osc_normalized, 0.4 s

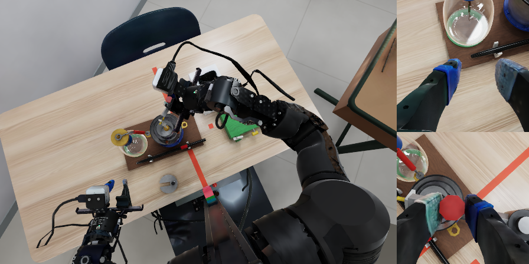R 347 -5 271, 47 51 -71, 73 -68 0, 17. L 210 221 190, 73 -28 -62, -36 -93 0, 31. Camera 144 1 770, 18 -8 -98, -41 -91 0

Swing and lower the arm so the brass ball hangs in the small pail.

[0.023, 0.014, 0.000, 0.000, 0.000, 0.000, 1.00, 0.000, 0.000, 0.000, 0.000, 0.000, 0.000, 0.31]
